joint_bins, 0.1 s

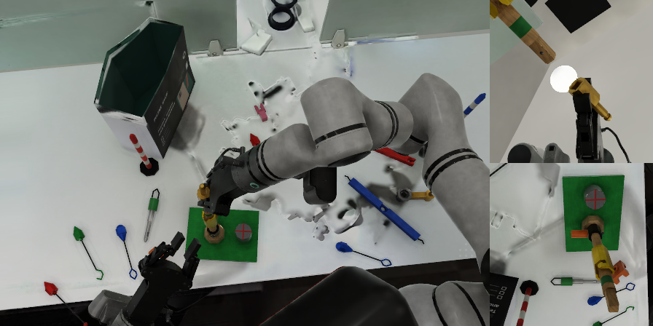R joints 61 94 -95 -114 64 105 203, 337 -22 307, 31 40 -86, -79 61 0, 22. L joints -17 -89 154 66 158 -81 23, 278 52 341, 30 -86 40, 57 50 65, 25. Camera 124 49 1017, 30 -20 -93, -57 -82 0

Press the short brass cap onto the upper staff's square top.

128 128 128 128 128 128 128 0 128 128 128 128 128 128 128 102
